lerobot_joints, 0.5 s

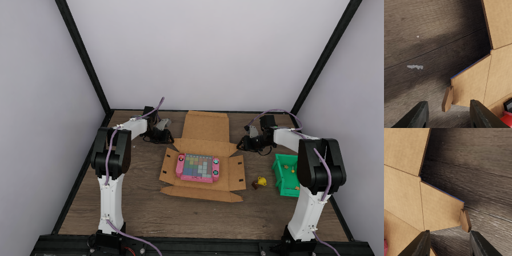R joints 3 113 76 -29 -29 1, 440 -199 53, 32 50 -81, 22 -87 -45, 30. L joints -8 126 93 -36 30 3, 477 163 43, 25 -54 -81, -33 -83 45, 32. Camera -130 48 804, 68 0 -73, 2 -100 1
{"right_j1.pos": 3.1, "right_j2.pos": 113.4, "right_j3.pos": 76.1, "right_j4.pos": -28.6, "right_j5.pos": -28.8, "right_j6.pos": 1.0, "right_grip.pos": 34, "left_j1.pos": -7.6, "left_j2.pos": 125.7, "left_j3.pos": 93.2, "left_j4.pos": -36.2, "left_j5.pos": 30.4, "left_j6.pos": 2.6, "left_grip.pos": 36}

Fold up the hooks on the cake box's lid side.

{"right_j1.pos": 3.4, "right_j2.pos": 113.3, "right_j3.pos": 75.4, "right_j4.pos": -24.9, "right_j5.pos": -27.7, "right_j6.pos": 3.2, "right_grip.pos": 35, "left_j1.pos": -7.7, "left_j2.pos": 126.1, "left_j3.pos": 94.5, "left_j4.pos": -35.7, "left_j5.pos": 31.1, "left_j6.pos": 2.2, "left_grip.pos": 37}
